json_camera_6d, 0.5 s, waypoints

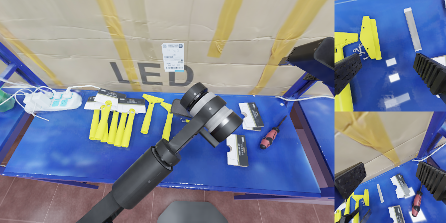R 368 -121 429, 8 -22 97, 88 48 4, 79. L 112 26 556, 22 19 96, 93 24 -26, 80. Camera 559, -3 -51 -86
{"right": {"position": [0.368, -0.121, 0.429], "rotation": [0.476, -0.849, -0.230, 0.876, 0.481, 0.036], "gripper": 0.079}, "left": {"position": [0.112, 0.026, 0.556], "rotation": [0.278, -0.952, 0.126, 0.935, 0.238, -0.263], "gripper": 0.080}}

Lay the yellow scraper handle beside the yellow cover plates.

{"right": {"position": [0.368, -0.121, 0.429], "rotation": [0.477, -0.849, -0.228, 0.875, 0.483, 0.034], "gripper": 0.080}, "left": {"position": [-0.002, 0.025, 0.551], "rotation": [0.142, -0.955, 0.261, 0.987, 0.116, -0.111], "gripper": 0.080}}
